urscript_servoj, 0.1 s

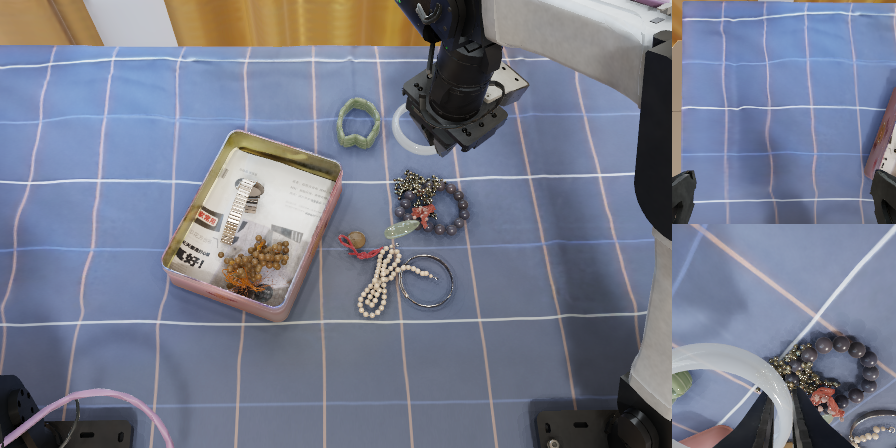R joints 27 115 88 -62 0 79, 341 -134 74, 2 1 -100, -79 -62 -2, 9. L joints 13 75 92 -79 7 12, 277 357 305, 48 0 -88, -1 -100 0, 90. Camera -87 1 718, 45 -1 -89, -2 -100 0
servoj([0.4783, 2.0119, 1.5406, -1.0777, -0.0018, 1.3809]) # right
rq_move(230) # right
servoj([0.2336, 1.3060, 1.5995, -1.3798, 0.1139, 0.2134]) # left
rq_move(0) # left

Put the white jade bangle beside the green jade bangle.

servoj([0.4242, 2.1724, 1.7259, -1.1348, 0.0073, 1.2132]) # right
rq_move(255) # right
